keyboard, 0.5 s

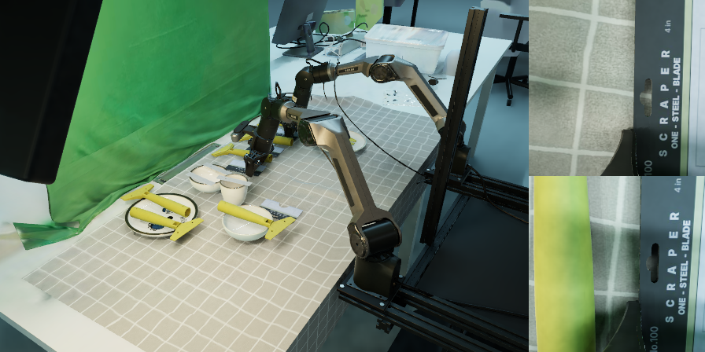R 95 732 1510, -18 98 11, 42 -2 91, 64. L -32 731 1270, -26 95 15, 42 -2 91, 64. Camera 746, 0 52 86, 100 0 0

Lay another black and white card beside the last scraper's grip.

R> r10 z15 L> d1 r9 z15
